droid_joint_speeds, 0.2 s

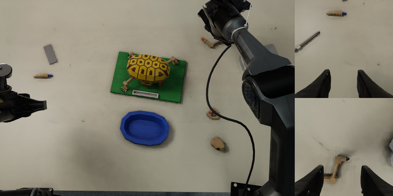R joints 16 131 -104 -22 59 70, 490 -230 65, 24 -27 -93, -70 -71 3, 47. L joints 5 59 -44 -3 56 4, 228 307 193, 40 1 -92, 4 -100 1, 33. Camera 7 -7 865, 33 1 -94, 0 -100 -1

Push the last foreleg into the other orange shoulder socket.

[-0.05, 0.15, 0.01, -0.02, -0.17, 0.02, 0.52, 0.00, 0.00, 0.00, 0.00, 0.00, 0.00, 0.67]
